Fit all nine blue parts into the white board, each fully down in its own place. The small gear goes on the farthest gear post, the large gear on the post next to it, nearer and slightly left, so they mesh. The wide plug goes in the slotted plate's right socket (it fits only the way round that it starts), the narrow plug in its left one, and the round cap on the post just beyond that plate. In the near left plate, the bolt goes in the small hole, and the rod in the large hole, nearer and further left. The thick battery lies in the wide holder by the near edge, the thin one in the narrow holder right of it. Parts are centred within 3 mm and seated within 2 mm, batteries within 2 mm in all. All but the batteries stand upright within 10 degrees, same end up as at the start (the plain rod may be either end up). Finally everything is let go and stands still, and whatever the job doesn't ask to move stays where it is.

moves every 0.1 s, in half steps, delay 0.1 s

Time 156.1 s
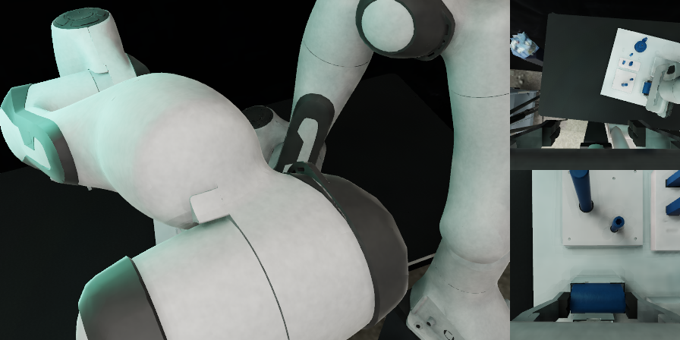C546 R496733437500600500478500597057e551587415 L442660398498600501588501548078e498578296

R500500500500500500518
hold
hold
hold
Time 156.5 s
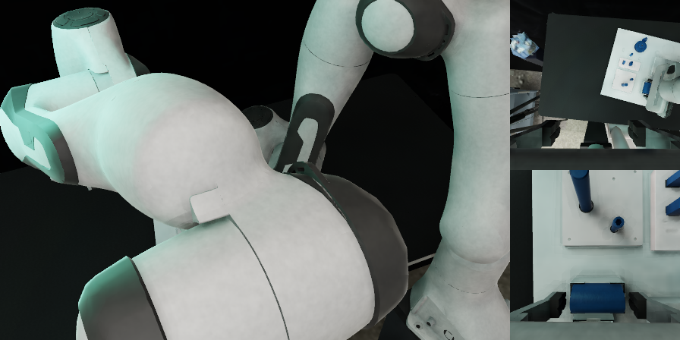C546 R496733437500600500478500597073e551587415 L442660398498600501588501548078e498578296

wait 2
R503484499
R507470497
R516450501
R528430504
R574430515
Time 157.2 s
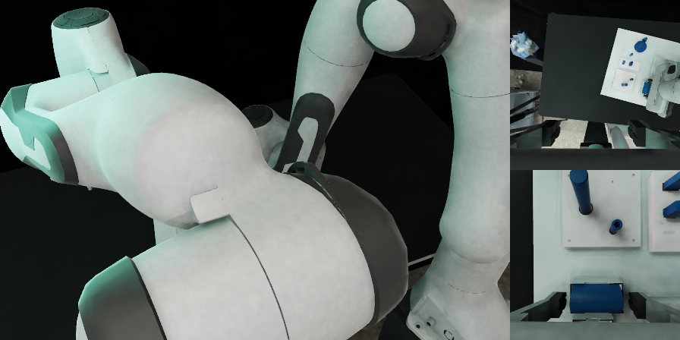C546 R495732438499600500478499597073e552587415 L442660398498600501588501548078e498578296

R618436524
R653456529
R669472530
R647494520
